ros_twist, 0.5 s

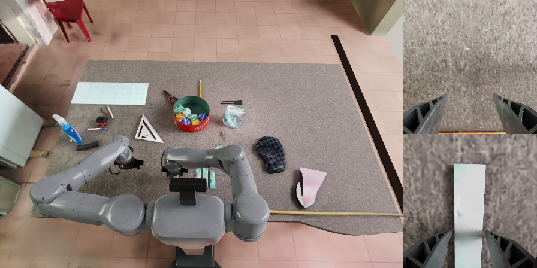R 319 107 15, 0 0 -100, 0 -100 0, 36. L 302 321 136, 0 0 -100, 0 -100 0, 50. Camera -151 -35 1303, 50 0 -86, 1 -100 1

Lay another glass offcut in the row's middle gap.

right_twist: {linear: {x: 0.001, y: -0.015, z: 0.055}, angular: {x: 0.01, y: 0.00, z: -0.13}}
right_gripper: {position: 0.050}
left_twist: {linear: {x: 0.000, y: 0.000, z: 0.000}, angular: {x: 0.00, y: 0.00, z: 0.00}}
left_gripper: {position: 0.050}
